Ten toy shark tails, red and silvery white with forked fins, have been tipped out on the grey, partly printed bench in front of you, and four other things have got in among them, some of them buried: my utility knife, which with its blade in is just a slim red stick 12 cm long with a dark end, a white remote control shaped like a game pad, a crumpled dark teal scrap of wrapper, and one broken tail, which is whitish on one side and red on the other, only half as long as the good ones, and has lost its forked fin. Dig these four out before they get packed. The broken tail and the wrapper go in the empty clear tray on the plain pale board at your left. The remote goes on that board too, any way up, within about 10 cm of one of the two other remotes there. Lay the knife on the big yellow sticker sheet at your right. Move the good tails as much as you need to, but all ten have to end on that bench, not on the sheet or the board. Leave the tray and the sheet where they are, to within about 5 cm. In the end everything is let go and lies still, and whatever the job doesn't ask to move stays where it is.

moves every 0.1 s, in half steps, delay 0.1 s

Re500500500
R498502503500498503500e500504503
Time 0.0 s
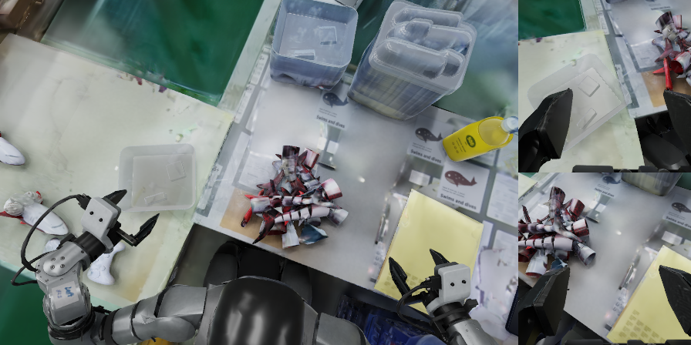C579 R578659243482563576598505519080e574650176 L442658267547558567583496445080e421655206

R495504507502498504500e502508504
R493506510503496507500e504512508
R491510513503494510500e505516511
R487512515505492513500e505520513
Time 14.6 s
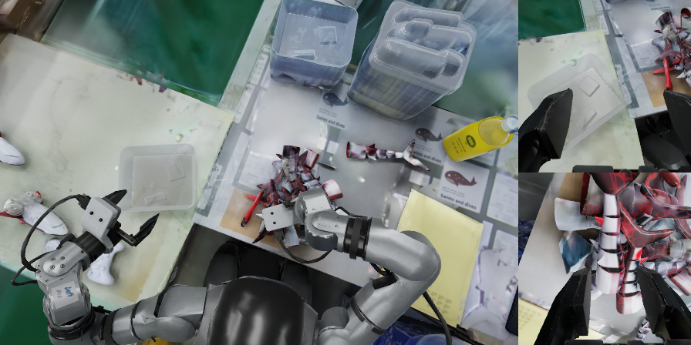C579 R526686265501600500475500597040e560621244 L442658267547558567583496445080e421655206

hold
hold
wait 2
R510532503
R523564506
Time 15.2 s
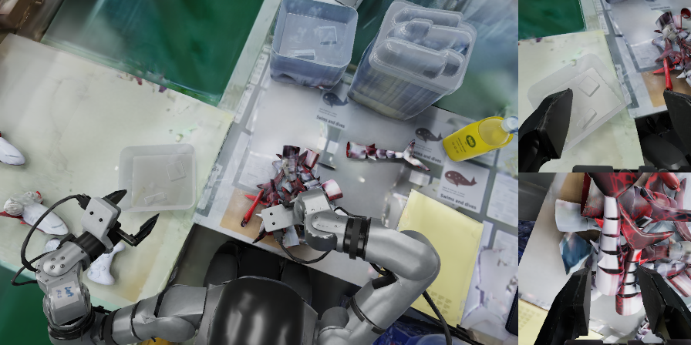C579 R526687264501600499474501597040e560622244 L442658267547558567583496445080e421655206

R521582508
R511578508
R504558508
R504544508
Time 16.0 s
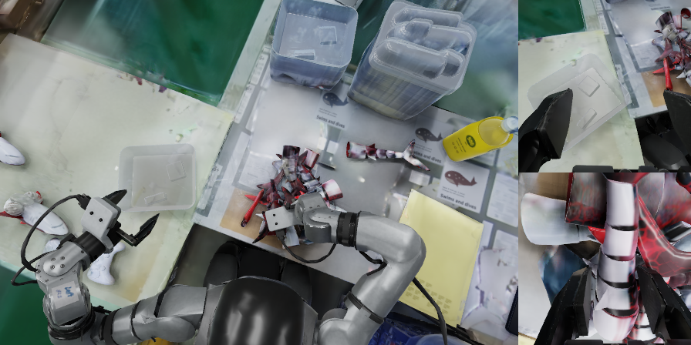C579 R529704265501600499475501597034e561632248 L442658267547558567583496445080e421655206

R502502501500498500472
R502502501501498498472
R502502501501500498472
R503484500
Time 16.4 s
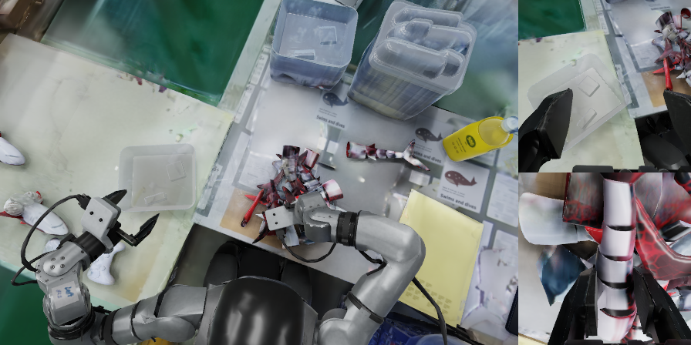C579 R528704265501600499474501597029e561632248 L442658267547558567583496445080e421655206

R503466500
R501432498
R497410498
R496398495
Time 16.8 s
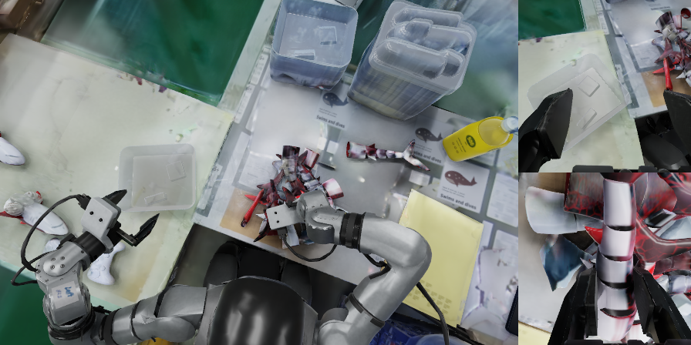C579 R529697266502600501475500597029e561628246 L442658267547558567583496445080e421655206

R495398494
R496436492
R496472495
R500494497
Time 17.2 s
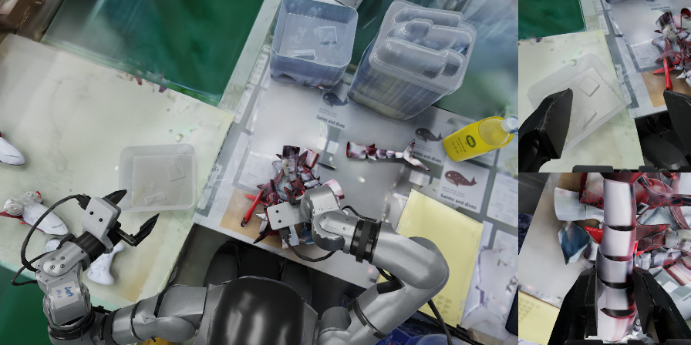C579 R529683266502600500474500597029e562619241 L442658267547558567583496445080e421655206

R499494502
R499496502
R497496500
R497496500
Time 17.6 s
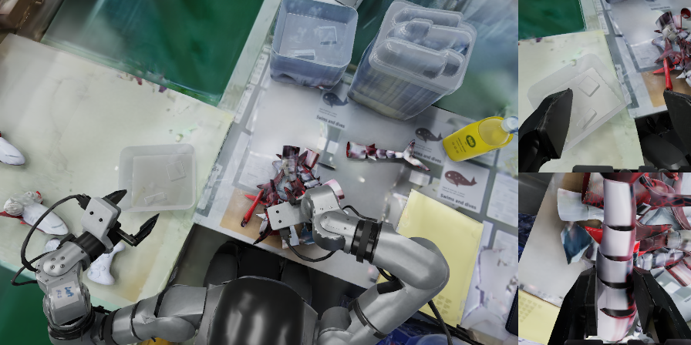C579 R529682265502600499474501597029e562619241 L442658267547558567583496445080e421655206

hold
hold
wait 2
R548500515500478500490
R598500528500456500490
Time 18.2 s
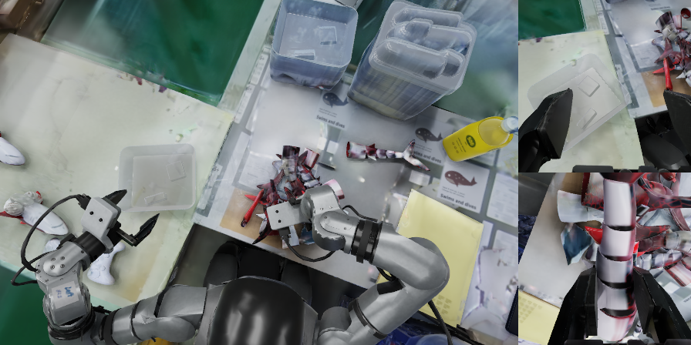C579 R529682265500600499473501596029e563620240 L442658267547558567583496445080e421655206

R639502532503440500490
R642508518499432494490
R644506501500432493490
R643504489499434494490
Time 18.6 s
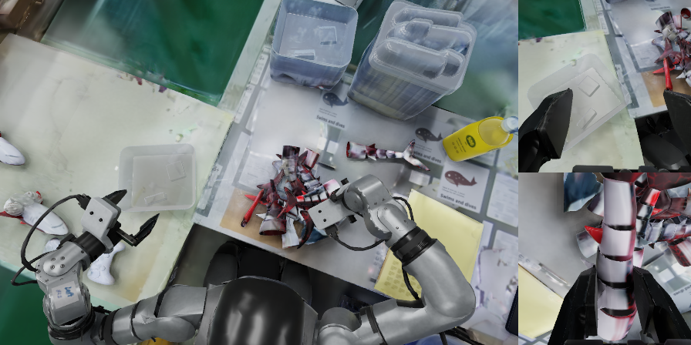C579 R551682270499600500447499585029e574624229 L442658267547558567583496445080e421655206

R639510474500438497490
R632518466498440499490
R603548465498452499490
R574574469498464499490
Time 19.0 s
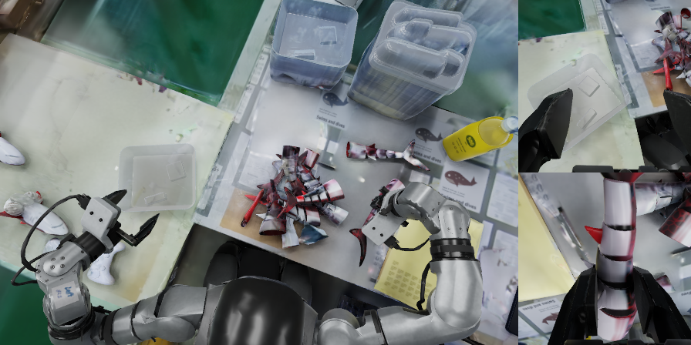C579 R575685266501600500422501563029e578629225 L442658267547558567583496445080e421655206

R536596481498478499490
R515604493501488498490
R503592502
R499578504
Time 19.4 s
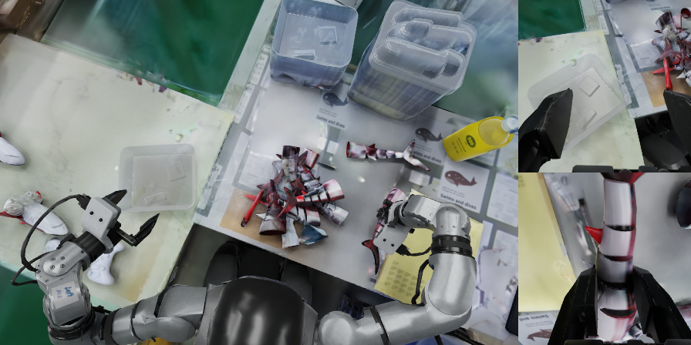C579 R582701262501600498415502553029e579635226 L442658267547558567583496445080e421655206

R498552503
R497536500
R498518499500500500522
R497510498497500500522
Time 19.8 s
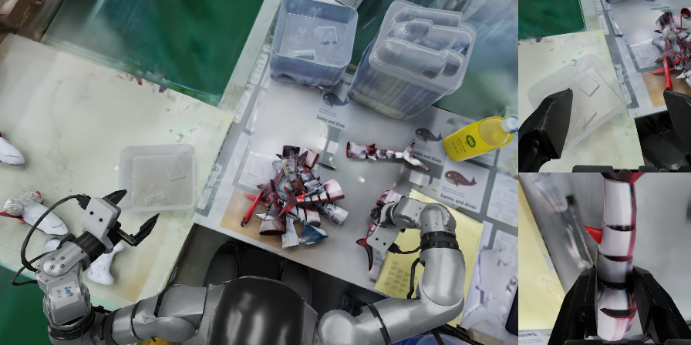C579 R582709263501600500415501553030e579639228 L442658267547558567583496445080e421655206

R498506496497500500519
R499506494
R499504492
R499504492
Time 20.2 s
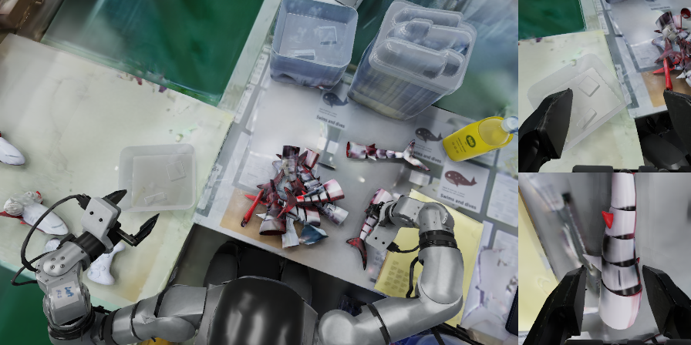C579 R581710264501600500415501553049e579640228 L442658267547558567583496445080e421655206

R497504493
R499504494
R498502496
hold
